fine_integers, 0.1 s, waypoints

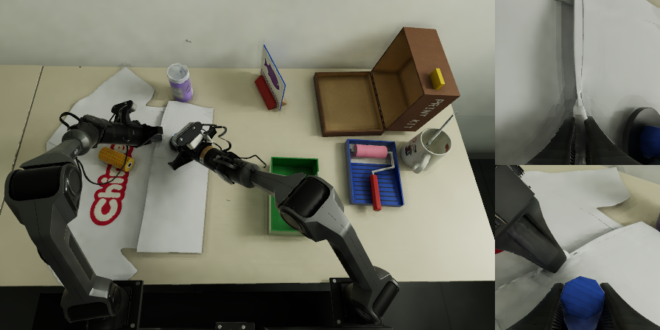R 433 167 56, 59 68 -42, 74 -67 -6, 28. L 453 239 31, 34 -50 -80, -7 -86 51, 9. Camera 2 -1 874, 39 -3 -92, -2 -100 3
43268,16722,5609,-21319,-8951,-13187,2756,45253,23903,3138,25585,345,4815,890

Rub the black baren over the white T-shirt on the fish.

40001,16915,4932,-21463,-9055,-12939,1152,45163,23928,3154,25716,282,4769,0
